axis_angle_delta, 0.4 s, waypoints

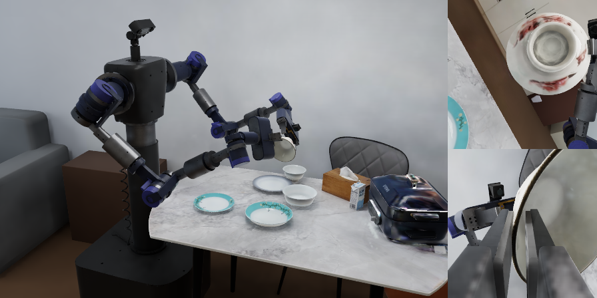R 642 -120 376, 30 92 -26, 28 -34 -90, 7. L 660 5 329, 25 -95 -17, -44 -27 86, 90. Camera 983 -1675 907, -32 88 -34, 94 34 0

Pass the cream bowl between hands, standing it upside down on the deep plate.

right position: 0.0 -0.1 0.3; rotation: -0.23 -0.97 0.02 0.4; gripper: 0.0
left position: 1.2 -2.0 2.7; rotation: -0.98 0.06 0.19 5.6
